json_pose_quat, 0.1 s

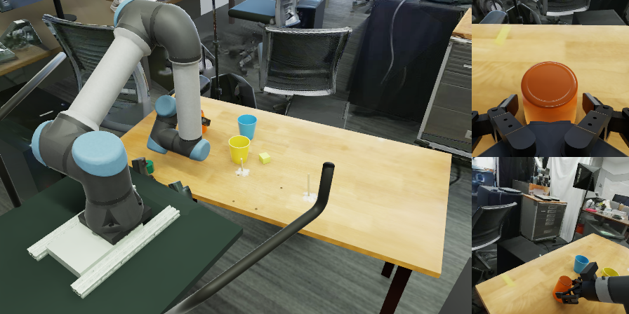R 587 222 40, 73 20 -66, 26 -96 0, 83. Camera -427 -711 909, 64 47 -61, 59 -81 0
{"arm": {"position": [0.587, 0.222, 0.040], "rotation": [0.055, -0.903, -0.121, -0.409], "gripper": 0.083}}

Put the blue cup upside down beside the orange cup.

{"arm": {"position": [0.583, 0.218, 0.058], "rotation": [0.053, -0.903, -0.117, -0.410], "gripper": 0.085}}
